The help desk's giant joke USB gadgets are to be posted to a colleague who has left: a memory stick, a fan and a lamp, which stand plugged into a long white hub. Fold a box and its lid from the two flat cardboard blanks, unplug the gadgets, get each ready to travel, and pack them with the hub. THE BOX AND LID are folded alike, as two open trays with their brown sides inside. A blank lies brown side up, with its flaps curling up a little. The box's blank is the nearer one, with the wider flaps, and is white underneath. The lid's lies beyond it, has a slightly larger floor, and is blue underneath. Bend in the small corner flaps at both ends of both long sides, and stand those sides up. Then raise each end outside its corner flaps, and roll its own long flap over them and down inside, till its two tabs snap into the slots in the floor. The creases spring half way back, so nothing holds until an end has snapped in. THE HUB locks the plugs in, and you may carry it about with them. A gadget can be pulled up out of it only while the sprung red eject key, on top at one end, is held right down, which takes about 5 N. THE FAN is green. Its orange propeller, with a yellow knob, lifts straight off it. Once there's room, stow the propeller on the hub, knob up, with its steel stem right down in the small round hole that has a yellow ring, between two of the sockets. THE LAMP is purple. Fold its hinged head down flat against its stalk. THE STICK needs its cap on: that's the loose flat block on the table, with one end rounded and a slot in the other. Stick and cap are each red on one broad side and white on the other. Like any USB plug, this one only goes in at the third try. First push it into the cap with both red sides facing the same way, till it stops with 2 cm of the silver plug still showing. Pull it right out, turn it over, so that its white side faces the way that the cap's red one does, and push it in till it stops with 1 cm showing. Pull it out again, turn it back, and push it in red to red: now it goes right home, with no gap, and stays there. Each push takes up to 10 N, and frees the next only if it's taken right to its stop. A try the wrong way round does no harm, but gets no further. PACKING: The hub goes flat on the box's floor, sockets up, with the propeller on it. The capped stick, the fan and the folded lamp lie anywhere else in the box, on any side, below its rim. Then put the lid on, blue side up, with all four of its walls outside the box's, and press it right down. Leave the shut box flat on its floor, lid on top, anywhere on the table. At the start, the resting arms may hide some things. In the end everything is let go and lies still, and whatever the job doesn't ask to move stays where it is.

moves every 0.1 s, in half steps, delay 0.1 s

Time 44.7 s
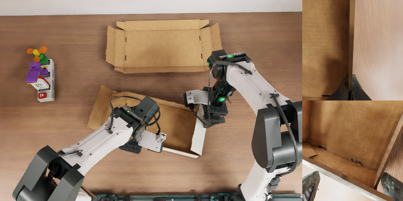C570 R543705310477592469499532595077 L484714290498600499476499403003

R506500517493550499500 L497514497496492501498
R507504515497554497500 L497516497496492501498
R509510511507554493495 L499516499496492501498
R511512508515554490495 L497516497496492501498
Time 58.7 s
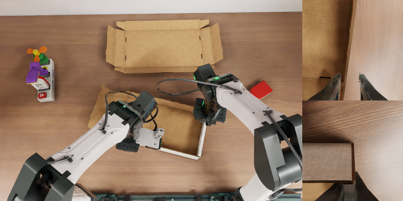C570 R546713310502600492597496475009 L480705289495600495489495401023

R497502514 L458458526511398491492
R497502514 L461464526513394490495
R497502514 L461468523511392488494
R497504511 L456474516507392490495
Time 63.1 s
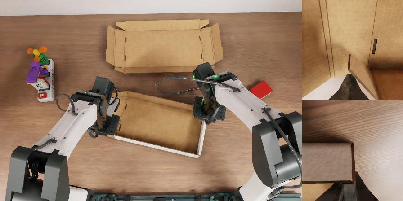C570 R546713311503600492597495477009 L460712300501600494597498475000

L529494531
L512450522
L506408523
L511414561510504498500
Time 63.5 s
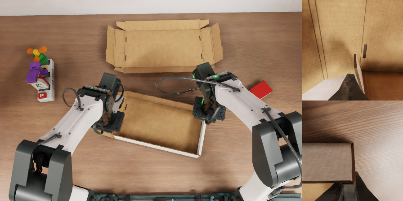C570 R546713311503600492597496477009 L463707301500599490597498477000

L514438595517504497500
L513468593510504498500
L506494586
L507500590
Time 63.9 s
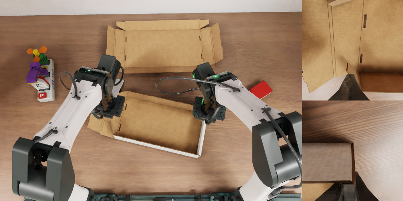C570 R546713311503600492597496477009 L465700313501600496597498477000

L509498600503506500500
L507498573504506501500
L507500573504506501500
L507500582503506500500
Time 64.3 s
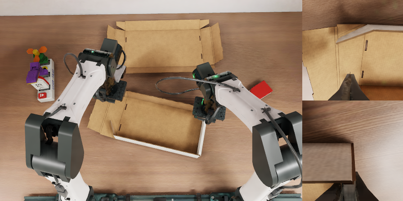C570 R546713311503600492597496477009 L466700325501600495597498477000

L506502600504506501500
L503526583
L504546565503506500500
L501566537
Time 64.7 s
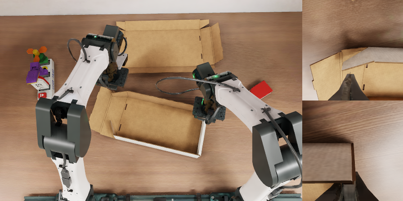C570 R546713311503600492597496477009 L466702336501600495597498477000

L500578525
L500558508
L499542496494504503500
L498526479496504501500
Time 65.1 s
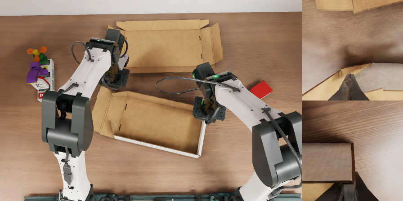C570 R546713311503600492597496477009 L466710339502600497597498477000

L498520462
L505510446
L513490449504504501500
L529482458508504500500
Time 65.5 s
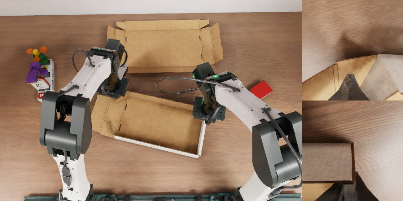C570 R546713311503600492597496477009 L465714332501600493597498477000

L540486458506504500500
L535492475506504500500
L521494493
L507450507
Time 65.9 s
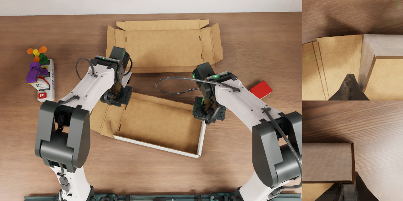C570 R546713311503600492597496477009 L469713325501600494597498476000

L502406510
L476404516507502487500
L455424529514502474500
L448456516508502474500
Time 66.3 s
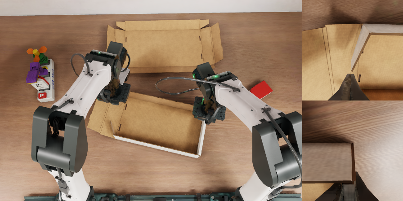C570 R546713311503600492597496477009 L466704324503600492597495478000

L445476508502508472500
L448484499498512468500
L443486498499512466500
L441492501501514462500
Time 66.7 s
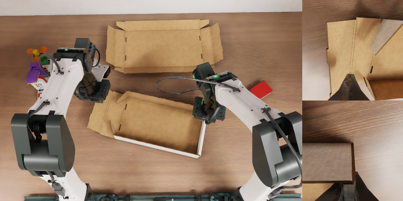C570 R546713311503600492597496477009 L454701323517598490597481483000

L441498504501514456500
L458502509502514463500
L478522517504514462500
L493534519502514458500
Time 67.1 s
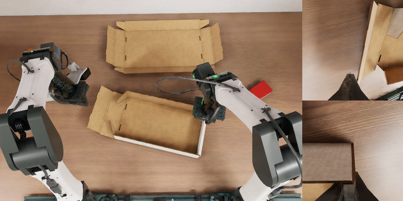C570 R546713311503600492597496477009 L442701320535593486592463485000

L505546518501512456500
L512550517502510463500
L519538518507510470500
L521530515508508480500
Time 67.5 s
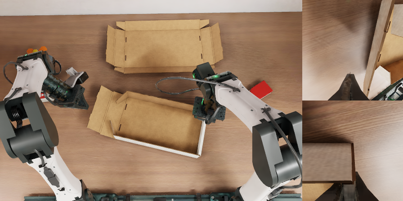C570 R546713311502600492597496477009 L442708320552583481582445485000

L519530512507506484500
L517532505503504489500
L518532501500504492500
L517532500500504492500
